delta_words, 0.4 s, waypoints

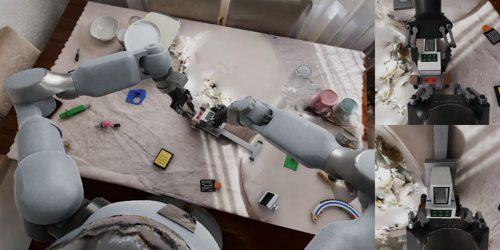R 73 932 375, -48 83 29, -51 0 -86, 66. L 14 905 379, 41 88 -24, -52 1 -85, 34. Camera 1011, 0 94 35, 100 0 0

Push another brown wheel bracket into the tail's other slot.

R down 5 away 1 tipnear 1 close 42 L left 5 up 9 near 2 tipnear 1 open 1
